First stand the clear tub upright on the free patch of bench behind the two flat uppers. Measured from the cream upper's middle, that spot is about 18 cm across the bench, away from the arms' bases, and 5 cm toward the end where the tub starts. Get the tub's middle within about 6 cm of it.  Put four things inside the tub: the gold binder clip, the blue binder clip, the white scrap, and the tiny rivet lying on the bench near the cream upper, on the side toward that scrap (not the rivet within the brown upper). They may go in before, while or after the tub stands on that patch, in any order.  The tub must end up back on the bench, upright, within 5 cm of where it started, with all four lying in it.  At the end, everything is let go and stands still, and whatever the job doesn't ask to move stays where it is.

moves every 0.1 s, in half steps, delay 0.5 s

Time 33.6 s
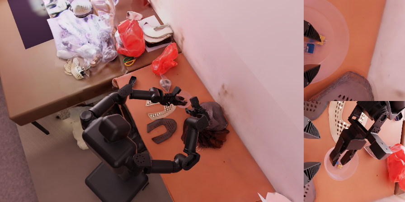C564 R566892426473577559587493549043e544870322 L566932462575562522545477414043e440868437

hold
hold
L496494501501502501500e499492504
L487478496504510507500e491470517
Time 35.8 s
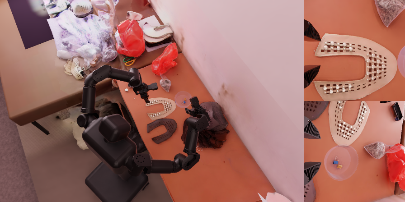C564 R566892426473577559587493549043e544870322 L487916458524597505520500402044e404816451

L375564619494464520500e473512512
L323574650494452525500e462514515
L300568642493452527500e460514514
L316550615494458523500e466512511
L375528572498472516500e476508507
L447510532501488507500e489502503
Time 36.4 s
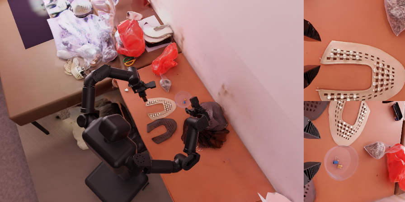C564 R566892426473577559587493549043e544870322 L478921466518598504528499404044e402816451

L491500508
hold
hold
hold
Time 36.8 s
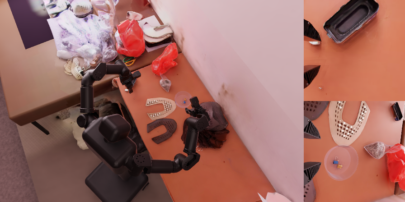C564 R566892426473577559587493549043e544870322 L443934490501600502555501417044e396819454

L497512500e496506504
L493536498499500499500e494520508
L490544496e496524510
L493528493e498514507
L499510496
hold
